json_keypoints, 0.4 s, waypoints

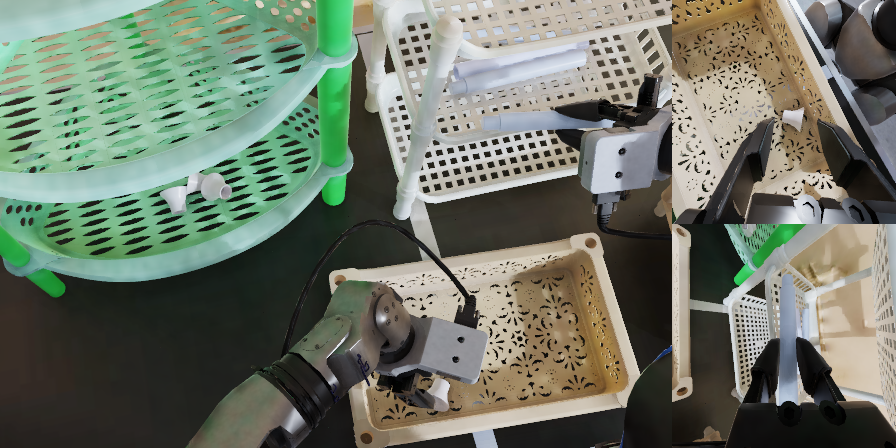R 344 -91 243, 67 53 -52, 66 -10 74, 16. L 162 61 56, -33 -45 -83, -86 51 6, 45. Camera 41 207 848, 37 -9 -92, -22 -98 1
{"right": {"points": [263.9, -154.7, 305.2, 332.0, -88.8, 229.5, 356.0, -92.6, 256.4]}, "left": {"points": [201.7, 114.6, 155.8, 134.2, 77.5, 58.1, 189.9, 44.2, 53.9]}}

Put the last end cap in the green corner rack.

{"right": {"points": [324.8, -164.2, 293.8, 389.0, -92.8, 221.1, 401.9, -91.8, 236.4]}, "left": {"points": [195.0, 105.4, 118.6, 126.4, 70.3, 21.0, 182.4, 36.2, 16.0]}}
